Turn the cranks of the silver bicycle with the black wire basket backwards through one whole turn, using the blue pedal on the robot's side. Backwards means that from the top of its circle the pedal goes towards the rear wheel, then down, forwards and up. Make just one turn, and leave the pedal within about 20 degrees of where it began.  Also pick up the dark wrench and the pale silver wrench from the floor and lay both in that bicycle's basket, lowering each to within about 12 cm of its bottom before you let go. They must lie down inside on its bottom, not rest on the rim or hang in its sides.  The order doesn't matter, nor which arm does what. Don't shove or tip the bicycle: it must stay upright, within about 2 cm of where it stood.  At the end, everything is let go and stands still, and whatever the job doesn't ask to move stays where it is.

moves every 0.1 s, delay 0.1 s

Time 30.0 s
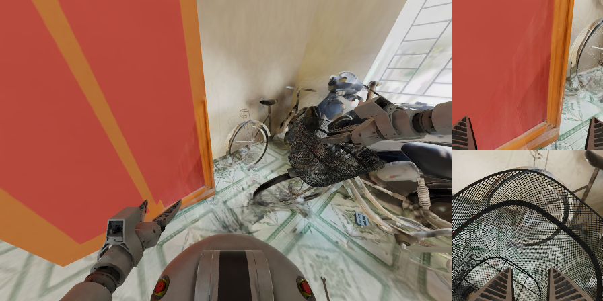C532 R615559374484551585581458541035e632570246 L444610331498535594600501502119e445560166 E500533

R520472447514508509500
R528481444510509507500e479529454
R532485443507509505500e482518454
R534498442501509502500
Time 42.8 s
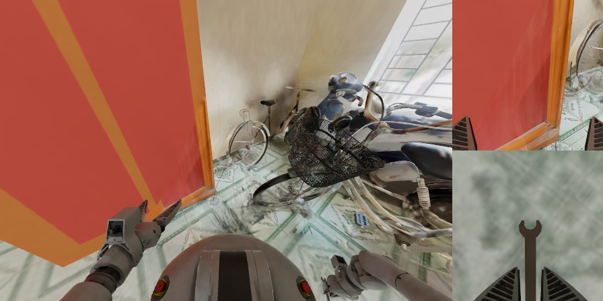C532 R637746291500600500596500470022e607600245 L444610331498535594600501502119e445560166 E500533

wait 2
R500502500
R500502500
R500502500
R500500500
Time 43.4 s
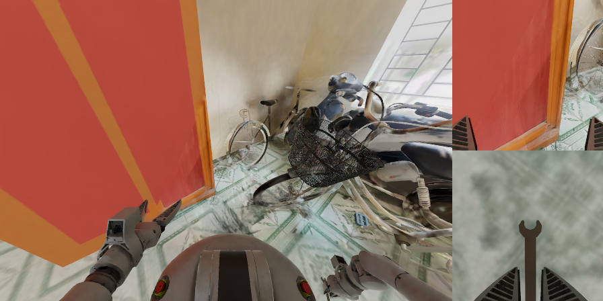C532 R637746291500600500596500470022e607600245 L444610331498535594600501502119e445560166 E500533

hold
hold
hold
hold
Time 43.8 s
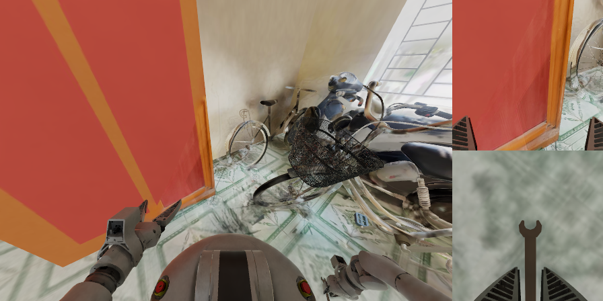C533 R633744289500600500596500471022e605597242 L441608329498535594600501502119e441559165 E500533

R499492500499496501500
R497483501499491502500
R487467504499482505500
R478456505499477507500
R470449509499476507500
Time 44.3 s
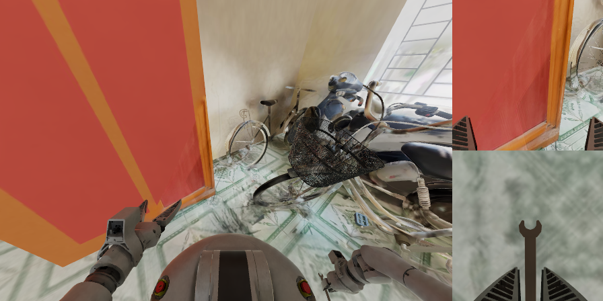C532 R631734295493600499599507492022e616593241 L444610331498535594600501502119e445560166 E500533

R463447511500477507500
R458447515502480507500
R458447516503483506500
R456448514504484505500
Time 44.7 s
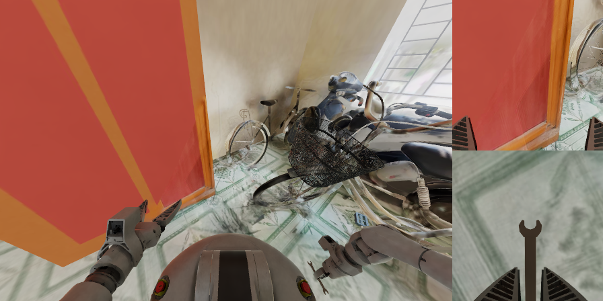C532 R614712302484599499597516521022e626581239 L444610331498535594600501502119e445560166 E500533

R456449513504484505500
R456450512505485505500
R456450514507486505500e508483497
R456450512508485504500e506487495
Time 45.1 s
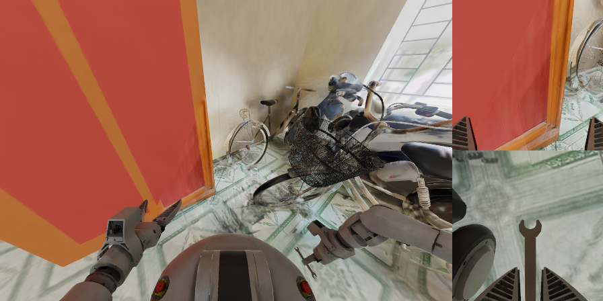C532 R596690312477597506589518542022e632571239 L444610331498535594600501502119e445560166 E500533

R454453505507485505500
R456452506508484504500
R457451506508484503500
R457449504509483503500e501495499
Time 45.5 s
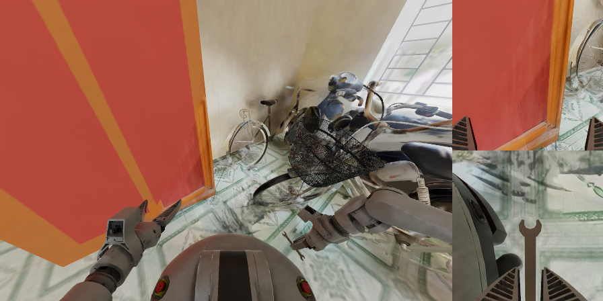C532 R579669318471595513577515562022e635565239 L444610331498535594600501502119e445560166 E500533

R460447504510483502500e500498498
R463444506510483502500
R467441509511483501500
R474439511512485500500
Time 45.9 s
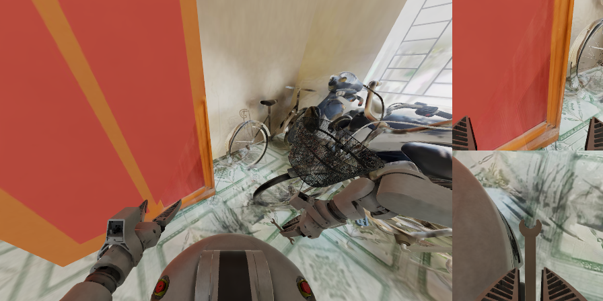C532 R564644323464591521559505581022e636562240 L444610331498535594600501502119e445560166 E500533

R477440511512486500500
R481439511512486500500
R482437512513486499500
R484436511514487498500
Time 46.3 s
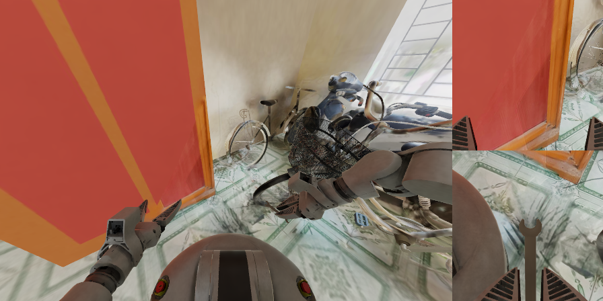C532 R556619329460587529542489590022e637557243 L444610331498535594600501502119e445560166 E500533

R487433511516488497500
R491431509518489495500
R494429508519489493500
R499429505520490491500
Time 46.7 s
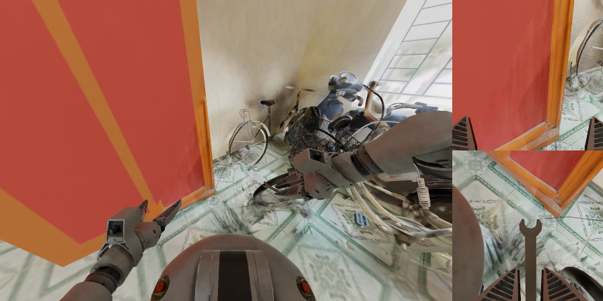C532 R552590333460581543526465590022e638552246 L444610331498535594600501502119e445560166 E500533

R501429504522491490500
R506432502522496492500
R512433502523500494500
R526446520516507501500
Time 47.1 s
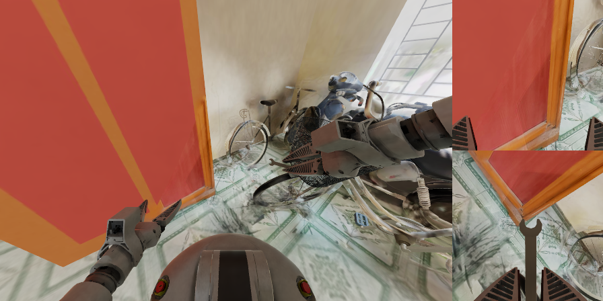C532 R555561334466568564514436575022e639548247 L444610331498535594600501502119e445560166 E500533

R536459537508511508500e501502488
R543465543505512508500e501496490
R546472542503511505500
R550475541503512503500
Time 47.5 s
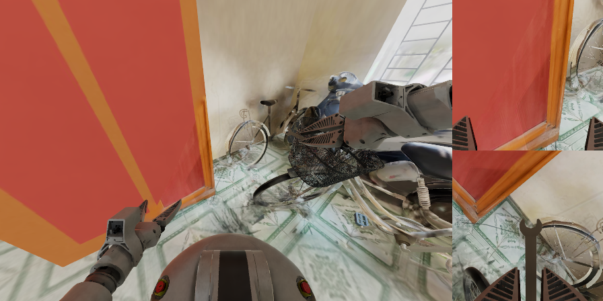C532 R571545350472558576531430565022e639548244 L444610331498535594600501502119e445560166 E500533

R553480540503512503500
R557495537500513503500
R559507534497514503500
R559523527494515506500
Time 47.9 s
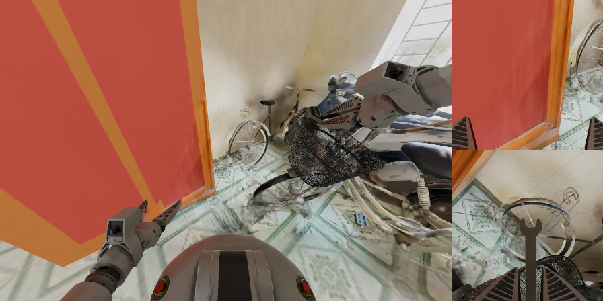C532 R594541365484556581545431557022e639547245 L444610331498535594600501502119e445560166 E500533

R558533521492516509500
R549547516490514510500
R537557514488512510500
R521563517487508507500
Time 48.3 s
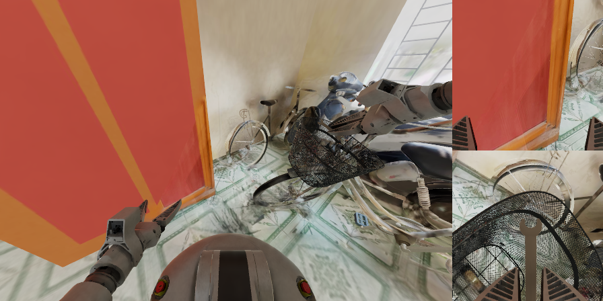C532 R614560372491566575563446555022e638548246 L444610331498535594600501502119e445560166 E500533

R511562522489505503500
R510561523491505502500
R513561523492507503500
R510557519493507504500
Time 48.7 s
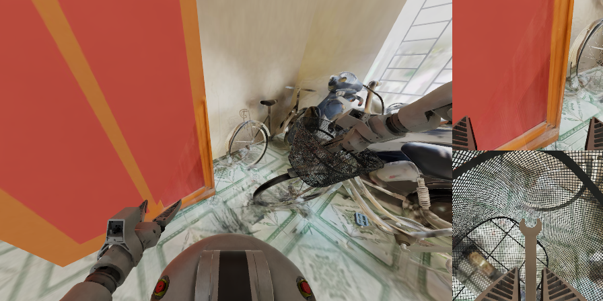C532 R619589380494577564571458557022e638547251 L444610331498535594600501502119e445560166 E500533

R506543518496506504500
R502518520500505503500
R500504519501503502500
R500492514
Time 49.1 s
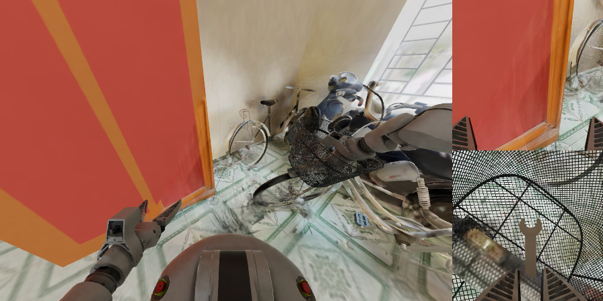C532 R620609383495582557576466555022e637550256 L444610331498535594600501502119e445560166 E500533

R501485511503501500500
R501494504
hold
hold
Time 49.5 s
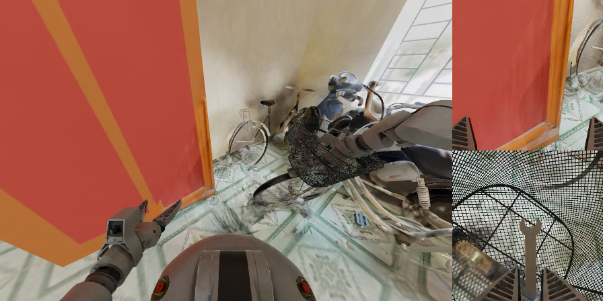C532 R620605386495580560577465554022e637550258 L444610331498535594600501502119e445560166 E500533

hold
hold
R500500500500500500515
R500500500500500500515
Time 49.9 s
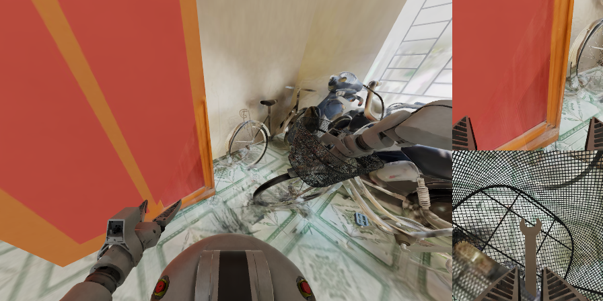C532 R620605386495580559577465554027e637550258 L444610331498535594600501502119e445560166 E500533

R500500500500500500509
hold
hold
hold
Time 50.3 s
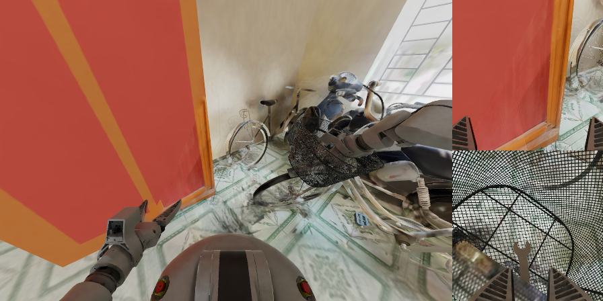C532 R620605386495580559577465554035e637550258 L444610331498535594600501502119e445560166 E500533

hold
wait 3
R496490501503501502500
R491479502505501504500
R491469497508502506500
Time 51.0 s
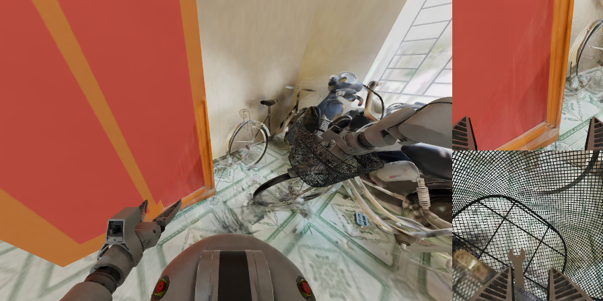C532 R618599387494577563578464551035e637553257 L444610331498535594600501502119e445560166 E500533

R495453496511503507500e494531493
R492451492513501506500
R487441494516499504500
R486444492519498503500
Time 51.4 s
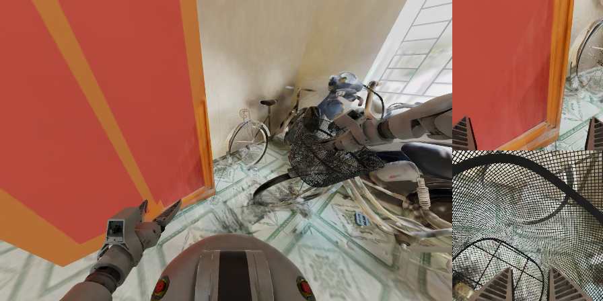C532 R616574386490561578581459542035e634564253 L444610331498535594600501502119e445560166 E500533

R487446492521497504500
R493458489523499506500
R501467487523501507500e472551460
R508475480523504508500e462553453
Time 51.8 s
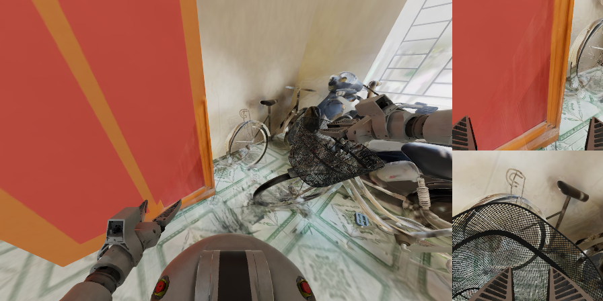C532 R614552382487532594584453527035e626580243 L444610331498535594600501502119e445560166 E500533

R511478474523505508500
R516482465521506510500
R519485459520507512500
R523493452517509514500
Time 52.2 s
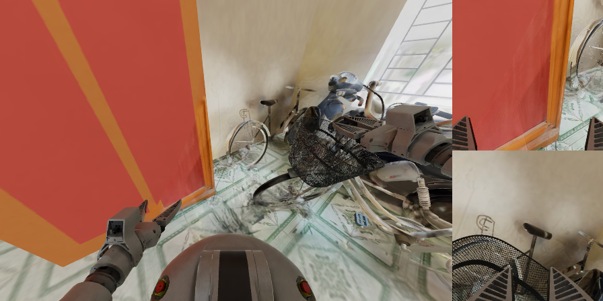C532 R619543370493500600591458507035e605597225 L444610331498535594600501502119e445560166 E500533

R526498445514509516500
R529503439509510517500
R530506436506510516500
R534512439500512514500
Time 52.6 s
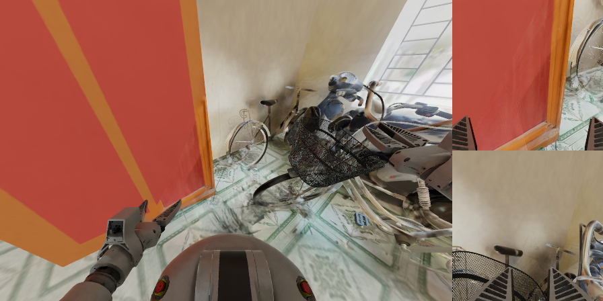C532 R630542346508485599597479489035e580603209 L444610331498535594600501502119e445560166 E500533

R539516441495513513500
R537533454487513512505e492477459
R535547466481513511505e509474459
R527561480477511507506
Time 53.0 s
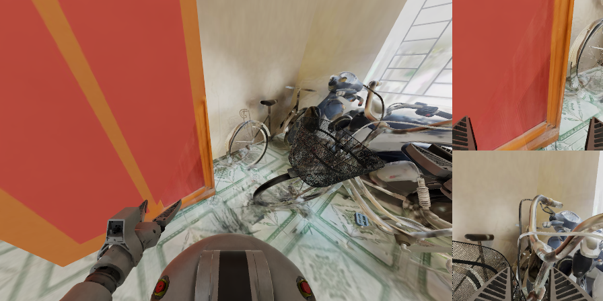C532 R646552326528502596596493472039e573598197 L444610331498535594600501502119e445560166 E500533

R520568490476509505505
R515570495476509502507
R512571498476508498505e533487494
R505570500477506495507e527487493
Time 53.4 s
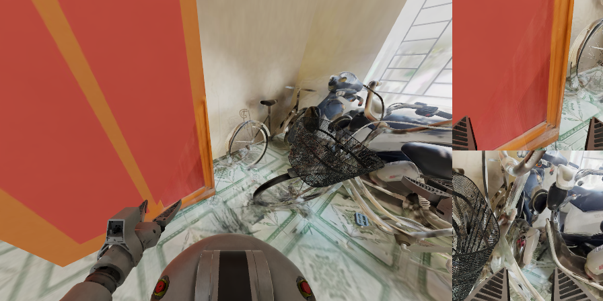C532 R654581323541534585591486462047e582593191 L444610331498535594600501502119e445560166 E500533

R501569499478505492506
R496565497481504491507
R493561496484504491505
R491557493487504491505e504490490
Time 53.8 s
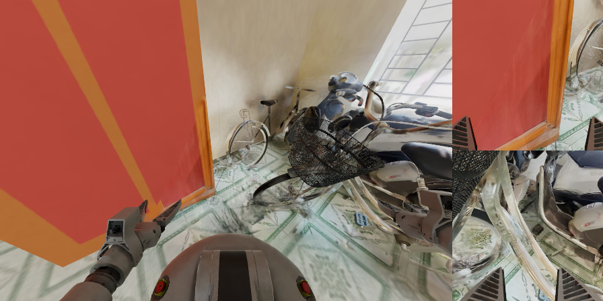C532 R653609322551550570586465462055e587590189 L444610331498535594600501502119e445560166 E500533

R490554491490505492500e503489489
R490547489492504492500
R490540488494504492500
R491530490496503494500
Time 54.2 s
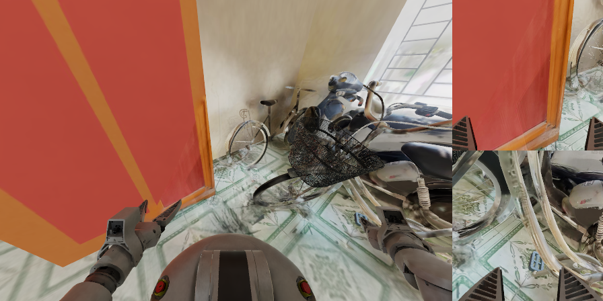C532 R648629318561551560578451462058e586587186 L444610331498535594600501502119e445560166 E500533

R492521492498502496500
R496510496
R500503498
hold
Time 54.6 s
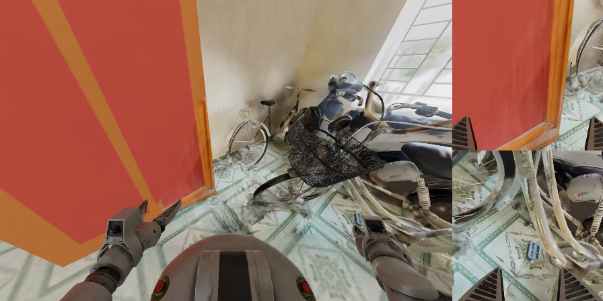C532 R646634316564550558576448461058e585586185 L444610331498535594600501502119e445560166 E500533

hold
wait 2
B502496497
B502491495
B501486493
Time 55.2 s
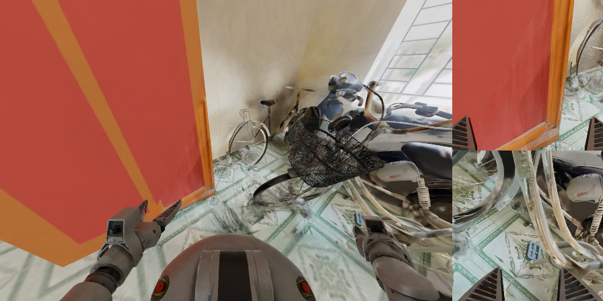C532 R647634315564550558576448461058e585586185 L445610331498535594600501502119e445560167 E500533

B501482491
B500479491
B500478490
B499477491
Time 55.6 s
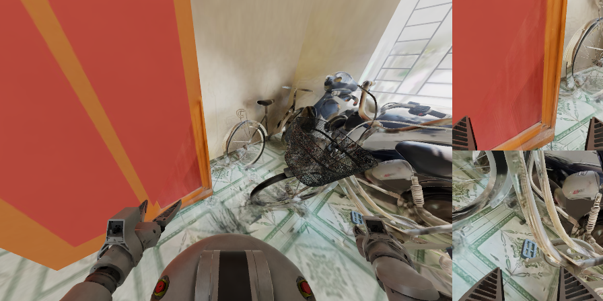C532 R642632314564550558576448461058e580584183 L440608330498535594600501501119e440558165 E500533

B499477491
B499477491
B499477491
B500478490
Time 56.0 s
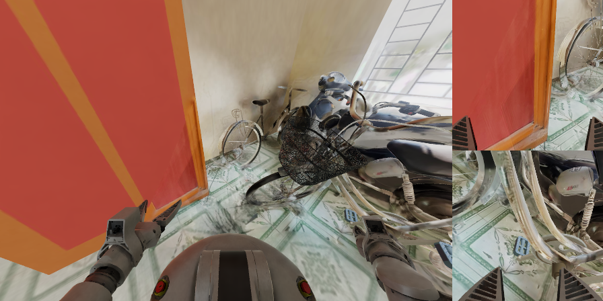C533 R645629313564550559576448462058e585581182 L443605326497535594600501503119e445555162 E500533

B500478490
B500478491
B499478491
B499477491
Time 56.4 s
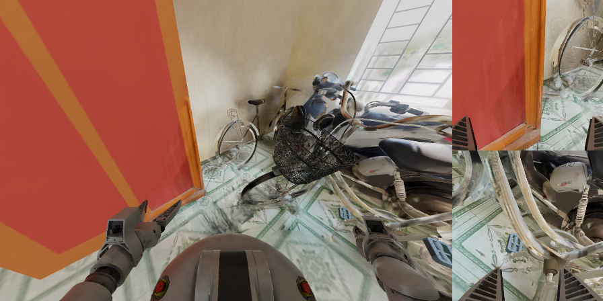C532 R643631313564550558576448461058e582583182 L441607328498535594600501502119e442558163 E500533

B499477491
B499477490
B500477490
B500477490
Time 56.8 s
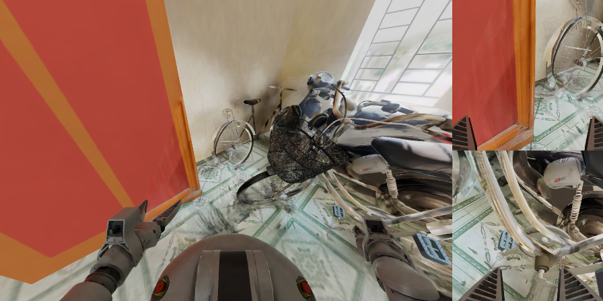C533 R645629313564550558576448461058e583582183 L443606329498535594600501501119e443556165 E500533

B500478491
B500478491
B500478491
B499478491
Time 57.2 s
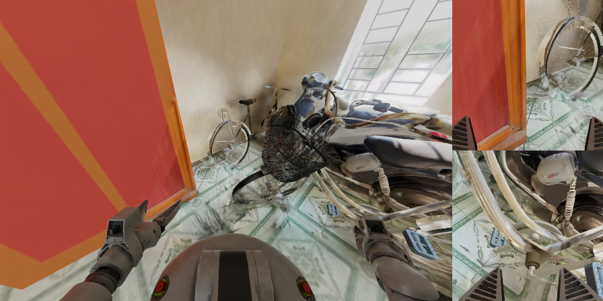C532 R646632315564550559576448462058e585584184 L444608329497535594600501503119e445558164 E500533

B499477490
B499477490
B500477490
B500477491
